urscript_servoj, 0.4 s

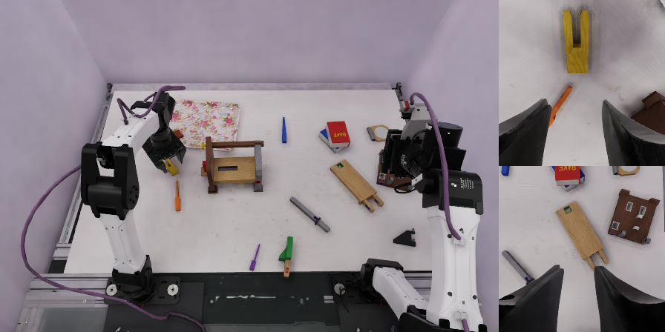R joints -7 54 72 -57 -6 -4, 245 -318 292, 80 1 -60, 1 -100 0, 30. L joints -6 112 87 -58 -8 -44, 370 264 67, 15 12 -98, 62 -79 -1, 52. Camera -189 24 952, 53 -1 -85, 0 -100 0
servoj([-0.1216, 0.9381, 1.2640, -0.9862, -0.1129, -0.0762]) # right
rq_move(167) # right
servoj([-0.1121, 1.9505, 1.5201, -1.0105, -0.1401, -0.7692]) # left
rq_move(100) # left

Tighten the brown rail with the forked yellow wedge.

rq_move(166) # right
servoj([-0.1053, 1.9835, 1.4579, -0.8804, -0.1427, -0.7622]) # left
rq_move(136) # left
